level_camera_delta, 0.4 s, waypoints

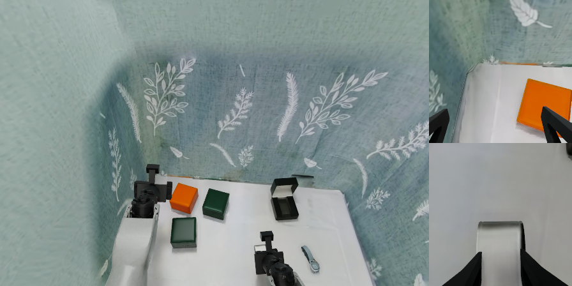R 188 903 222, -5 84 53, 100 0 9, 35. L -231 741 435, -8 63 77, 99 12 1, 89. Base. Camera 977, 0 75 66, 100 0 0

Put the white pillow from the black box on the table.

R503514502501501499489 B500500500
